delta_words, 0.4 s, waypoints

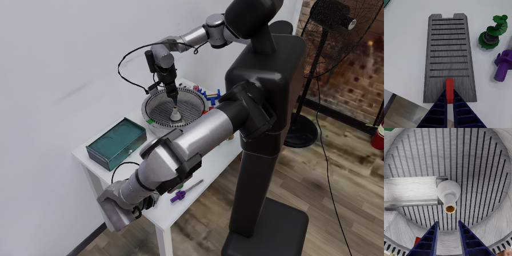R -81 911 1125, 9 99 5, -28 -2 96, 30. L -172 984 633, 20 72 67, 96 -1 -27, 10. Camera 1044, 0 70 72, 100 -1 0

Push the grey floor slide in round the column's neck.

R right 51 up 32 near 36 tipnear 9 ccw 10 tipleft 19 close 1 L right 49 up 116 away 37 tipnear 4 ccw 4 tipright 4 close 10
